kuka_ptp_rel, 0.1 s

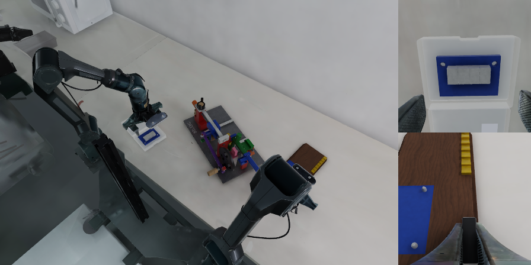R joints -12 115 -29 -7 -41 2, 388 -363 26, 79 -8 -61, -9 -100 1, 11. L joints -22 80 -34 2 50 69, 175 217 75, 0 0 -100, -99 11 0, 84. Camera -153 -356 907, 44 39 -81, 67 -75 0

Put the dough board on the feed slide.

R: PTP_REL {A1 0.00, A2 0.04, A3 0.00, A4 0.00, A5 -0.08, A6 0.00}
R: GRIP(0.0)
L: PTP_REL {A1 0.29, A2 1.49, A3 1.19, A4 0.04, A5 -2.77, A6 0.37}
L: GRIP(85.3)
